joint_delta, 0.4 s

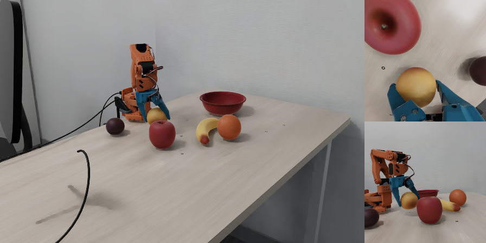R joints 37 -22 42 74 73, 120 -78 51, -5 3 -100, -84 -55 3, 59. Camera 876 -862 443, -59 73 -35, 78 63 0

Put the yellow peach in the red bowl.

R286366465635376459
